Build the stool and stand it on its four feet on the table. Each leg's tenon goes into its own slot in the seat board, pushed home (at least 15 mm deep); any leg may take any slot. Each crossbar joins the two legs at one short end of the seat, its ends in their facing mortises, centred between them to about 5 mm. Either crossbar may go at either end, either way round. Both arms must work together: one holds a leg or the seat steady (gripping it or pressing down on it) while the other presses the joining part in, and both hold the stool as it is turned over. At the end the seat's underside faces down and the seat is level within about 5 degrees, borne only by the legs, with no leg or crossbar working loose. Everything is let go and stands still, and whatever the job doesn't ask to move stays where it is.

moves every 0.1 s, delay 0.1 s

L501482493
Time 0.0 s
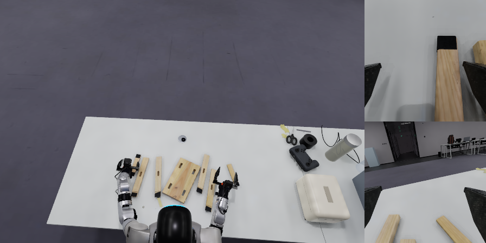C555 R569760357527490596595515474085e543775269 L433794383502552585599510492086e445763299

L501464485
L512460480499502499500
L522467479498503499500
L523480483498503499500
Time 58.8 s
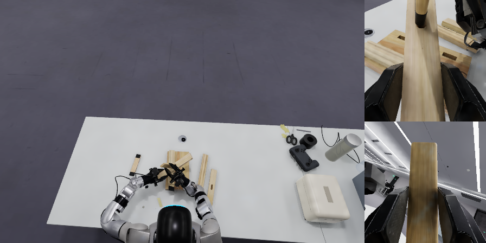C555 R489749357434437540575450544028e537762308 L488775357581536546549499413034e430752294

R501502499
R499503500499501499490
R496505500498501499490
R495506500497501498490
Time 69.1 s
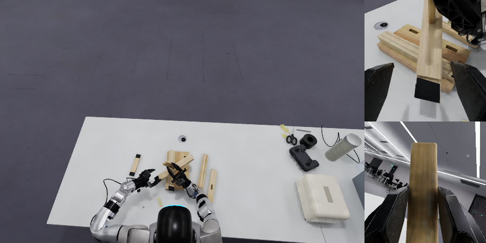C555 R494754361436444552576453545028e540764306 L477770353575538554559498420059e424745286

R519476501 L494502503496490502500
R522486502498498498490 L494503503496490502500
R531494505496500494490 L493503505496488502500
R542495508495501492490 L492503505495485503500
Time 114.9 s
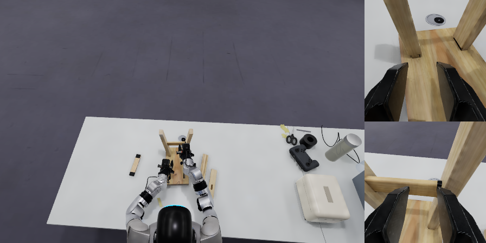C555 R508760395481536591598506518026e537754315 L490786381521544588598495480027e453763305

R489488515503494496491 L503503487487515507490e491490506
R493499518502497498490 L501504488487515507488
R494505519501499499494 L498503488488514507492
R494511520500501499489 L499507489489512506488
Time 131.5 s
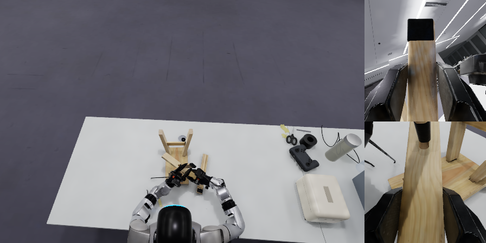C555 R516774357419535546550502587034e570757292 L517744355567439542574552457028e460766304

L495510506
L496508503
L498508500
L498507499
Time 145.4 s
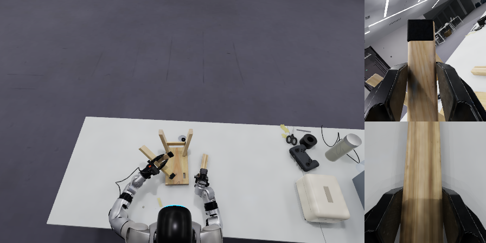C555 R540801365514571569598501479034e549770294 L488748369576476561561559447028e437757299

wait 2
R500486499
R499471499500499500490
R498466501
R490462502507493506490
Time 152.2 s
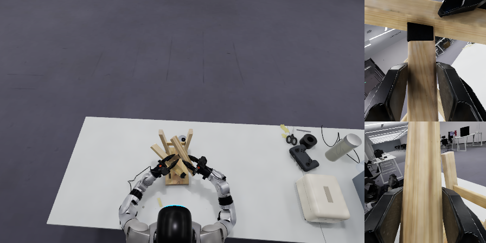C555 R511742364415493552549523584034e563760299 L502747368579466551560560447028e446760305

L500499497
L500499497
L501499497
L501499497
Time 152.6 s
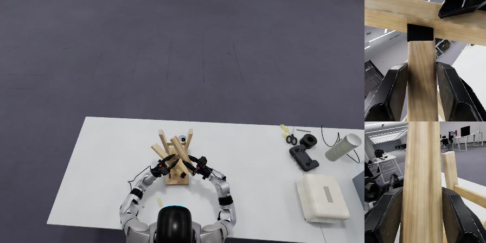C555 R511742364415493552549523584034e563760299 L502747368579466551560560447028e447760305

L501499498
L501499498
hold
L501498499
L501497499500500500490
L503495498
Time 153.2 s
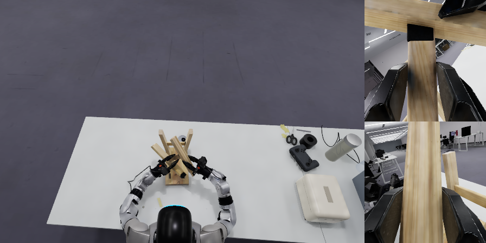C555 R511742364414493551548523584034e563760299 L502747368579466550559561447028e447760305

L506492497
L507491496
R499502500 L508489496
R498502499 L508491496502502498490
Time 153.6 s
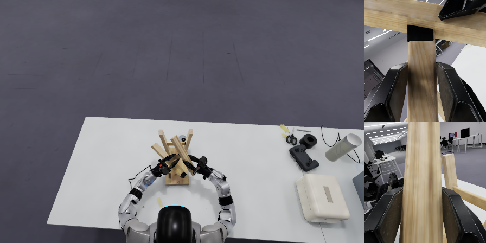C555 R511741364415492552549522584034e563760299 L503746368579468552559561447028e446759305

R497503499 L507492496503504497490
R497503499 L507492497505505496490
R497502498 L507491497506505495490
R498502498 L505492496504503497490
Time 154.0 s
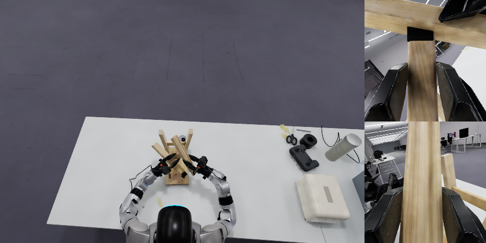C555 R511741364415492553550523584034e563760299 L503746369579466551560560447028e447759306

R498501498 L504492495501501500490
R498501499 L504492495
R499500499 L505492495
L505493496502502498490
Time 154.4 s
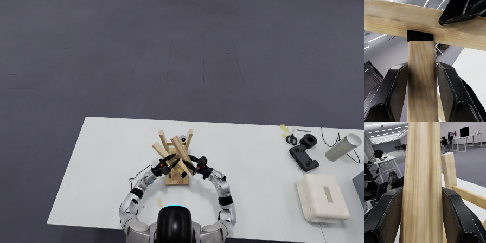C555 R511742364415492552550523584034e563760299 L503745368580467550559561447028e447759306

L505493496502502498490
L505493496502502498490
L504493496502502498490
L504494496
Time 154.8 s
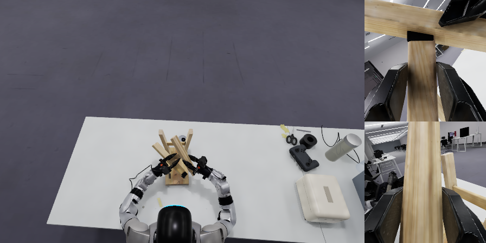C555 R511742364415492552550523584034e563760299 L504745368579466550559560447028e447759306

L504495496
L503495497
L502496497
L502497498
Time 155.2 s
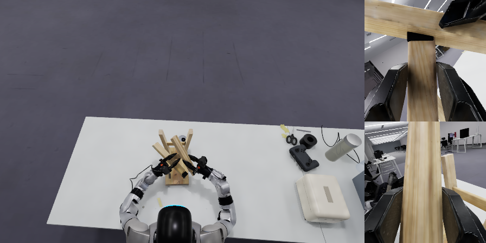C555 R511741364415492552549522584034e563760299 L504744368579465550560560447028e447759306

L502497498
L502498498
L502498498
L502498498
L502498498
L502498498
L502498498
L502498498
L502498498
L501499498
L499501498500500500490
L498503499
L497504499500499501490
L496506500
L495507500499499502490
L495506501
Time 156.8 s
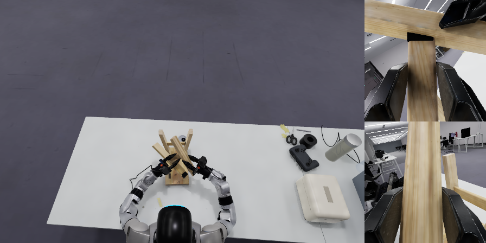C555 R511741364415492551549522585034e563760299 L503744368579465550560560447028e447759305

R501501501 L496506501
R501501502 L497505501
R501501502 L497505501
R501501501 L497505501
L497505501
L497504501
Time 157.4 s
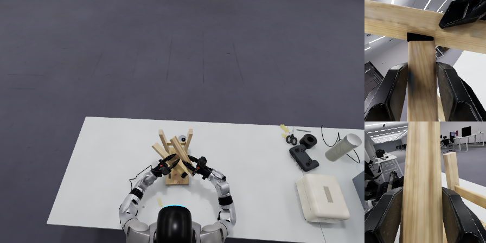C555 R510742364414493551548523585034e563760299 L503745367579465550560560447028e446759305

R502499501 L498504501
R502499501 L498503501
R502499502 L498503501
R502499502 L499502501
R502499501 L499502501
R502498501 L499502501
R502498501 L499502501
R501498501 L499502501
R501498501
R501498501
R501499501
R501499501
R501499501
R501499501 L500500501
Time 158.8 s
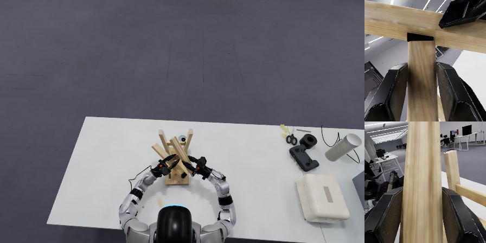C555 R510742363414493551548524585034e562760299 L503745367580466550559561447028e446759305

R501499501 L502498500
R501499501500501500522 L503497500500500499490
R501499501500501500522 L504496500
R500499500500500500519 L503497499
R497500496 L501499502
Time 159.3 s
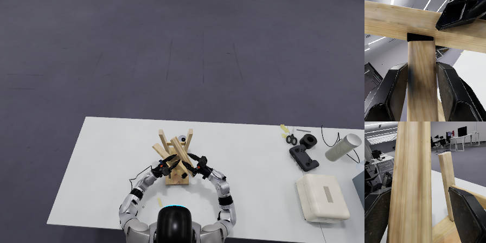C555 R512742365416493554551523583055e563760298 L504745366580465548559561447028e446760305

R509501488 L500500504
R522502481 L499500504
R530504477500500500500 L499502502503495505490
R529502477501502501500 L499504500508491510490
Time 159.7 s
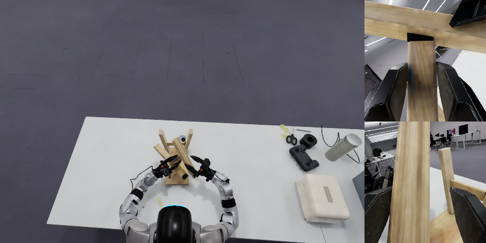C555 R517744361416495554551524583056e565760294 L505745366581465548558562447028e446760305

R527507477502507501500 L501507496511489515490
R524510477503510500500 L503509495511488516490
R522513478504513500500 L503509494512488516490
R521516480503515499500 L502508495512488516490
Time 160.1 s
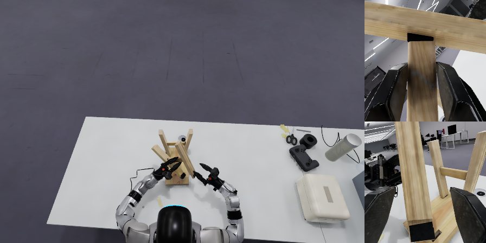C555 R529751353424496564562525575056e568763279 L506747363580473553551578463028e442759302

R516518482504517499500 L502508495512488517490
R511520484504518499500 L501508495512488517490
R502522487503518498500 L501508495513488516490
R494523489502518497500 L501508495513488516490
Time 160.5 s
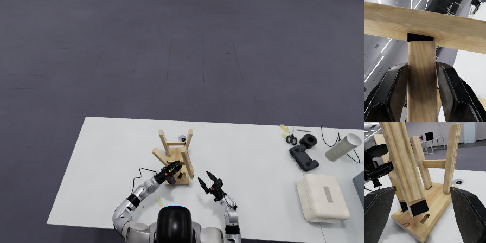C555 R535760348442495581578523558056e562767265 L507749360579480558537591481028e440760299

R483525492502518498500 L500509496513487516490
R477526494502519498500 L499509496513487516490
R471526496502518498500 L499512496513487516490
R469525496501516498500 L499514496512488516490
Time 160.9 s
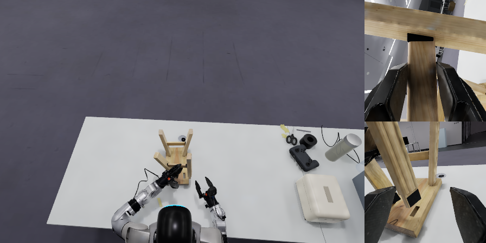C555 R532768347462495592590521538056e551770258 L508752358575485564523597496028e439761296

R475518496501510498500 L498511498509491512490
R475513500501506499500 L499512498508491510490
R481506500e490502501 L498508499505494506490e504507494
R479506502500501501500 L498511499506493507490
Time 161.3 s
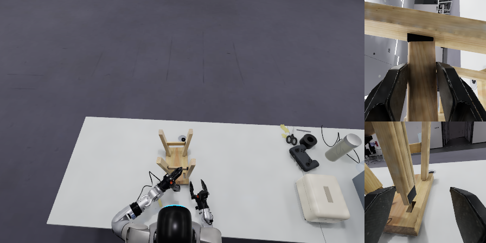C555 R527775347477496597596518523056e542772256 L509756356572488569509599507028e440763294

R484503500e497501502 L497506500505495505490e502504496
R482504501500501501500 L498507500506494506490
R485502499 L497506500504495504490
R487500498e499500501 L497504501503496502490e501502497
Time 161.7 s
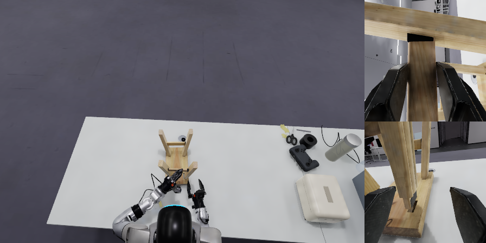C555 R524777349481496598597517519056e540773258 L509759355569489571501599513028e441764293

R486499500500497502500 L497502501501497501490
R483499503500497503500 L497501502
R485499502500498503500e499502505 L497500502e501501498
R485500501500497503500 L497500502
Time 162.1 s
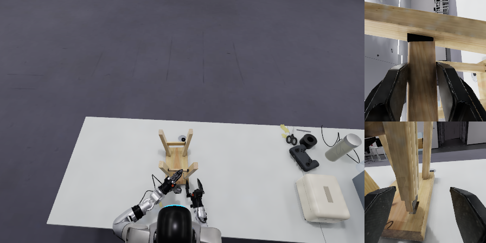C555 R523777350481496598597516519056e540773259 L509759355569490572501599514028e441764292

R485500501500497502500 L498500501
R485500502500498503500 L498499501
R486499500500498503500e498501503 Le500500500
R485499500500497502500
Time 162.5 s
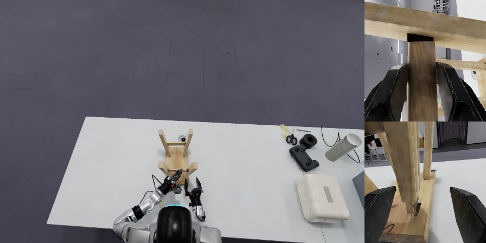C555 R521778352482496598597516519056e540774261 L509759355568490573500599514028e441765292

R485499501500497502500
R487499500499497502500
R488499498499497502500
R489499497500497502500
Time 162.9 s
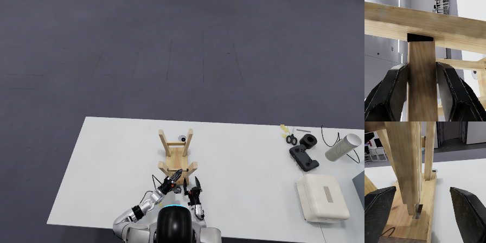C555 R520778353481496598597516519056e540774262 L508759355567489573500599514028e441765292

R489496497501497503500
R489496497501497503500
R490497497500497502500
R492497497
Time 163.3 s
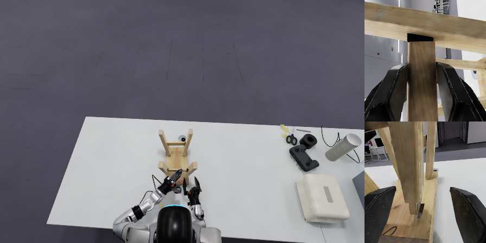C555 R519778352481496598597517520056e540774262 L508759355567489573500599514028e441765292

R495498498
R497499499
hold
hold
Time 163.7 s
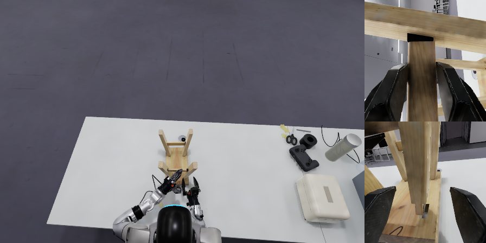C555 R518777352479496598596517521056e540774262 L508759355568489573500599514028e441765292

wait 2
R500500500500500500492e503500501 Le500500500
R500500500500500500492e507500502 Le500500500
R500500500500501500495e510500504 Le500500500
R497504506500505501500 L500504500
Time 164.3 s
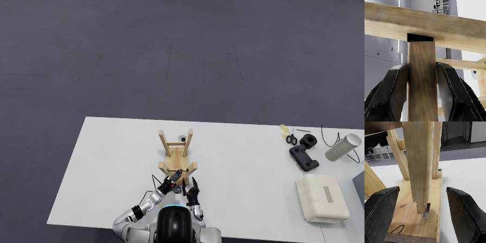C555 R517778352479496598596517522048e541774262 L508759355568489573500599514028e441765292

R496505505500504501500e499502508 L500504500e501501499
R497506503e503501507 L500504501e501501499
R500504500e511500505 L500503500e501501500
R501502500e511500506 L500502500e500500500
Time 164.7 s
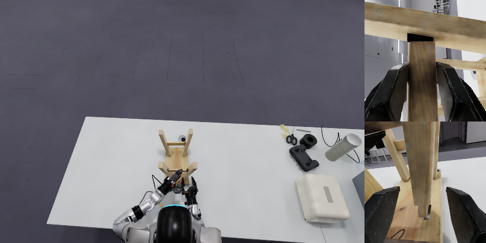C555 R516778353482495598597518519048e541775265 L509760355568489573501599514028e441765292

R497507506498505500500 L500506500
R496507506498505500500e498502510 L500506500e501501499
R497505504499503499500e502501509 L499505501e501501499
R499505506500504498500 L500502501
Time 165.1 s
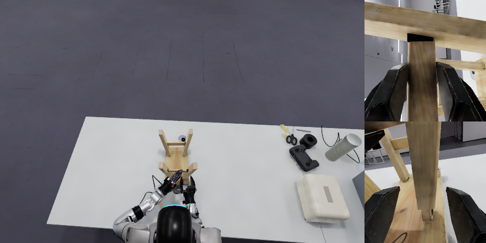C555 R515780355486497599597519514048e541775268 L508761355567489573500599514028e441765292

R499504506499504499500e501501510 Le501501500
R500504504e504500509 Le500500500
R499505507499504499500
R500504514499507500500
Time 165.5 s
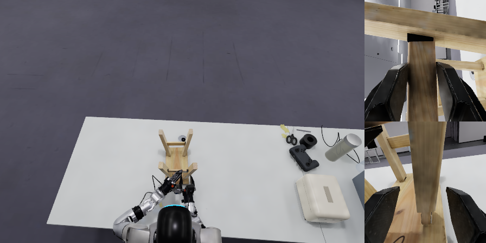C555 R514780357490497599598519510048e541775271 L509761355568489573500599514028e441765292

R501503512499506500500e495501514 Le500500500
R503503513498506498500
R504502509499504498460
R502503506499502499460
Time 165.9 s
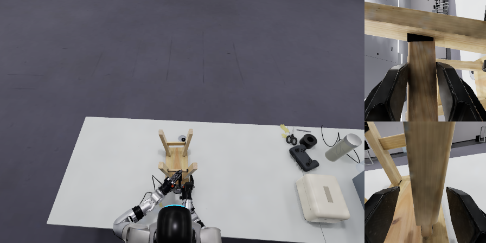C555 R514780360496498600598519504041e540776275 L508761355568490573500599514028e441765292

R503503502499501499467
R501501501500500499480
R501501501500500498480
R500501501500500498480
